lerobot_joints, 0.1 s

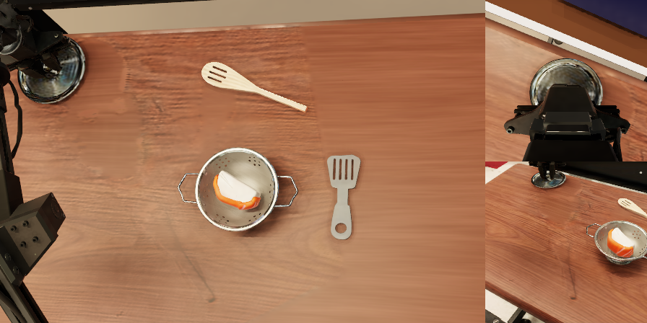R joints 21 54 -48 2 80 -1, 457 173 19, 8 3 -100, 35 -94 0, 14. Camera 150 -249 724, 23 20 -95, 3 -98 -20
{"j1.pos": 20.8, "j2.pos": 54.4, "j3.pos": -48.2, "j4.pos": 2.3, "j5.pos": 80.0, "j6.pos": -0.9, "grip.pos": 28}

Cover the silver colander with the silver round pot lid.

{"j1.pos": 17.9, "j2.pos": 40.6, "j3.pos": -29.1, "j4.pos": 2.3, "j5.pos": 74.6, "j6.pos": -0.3, "grip.pos": 0}
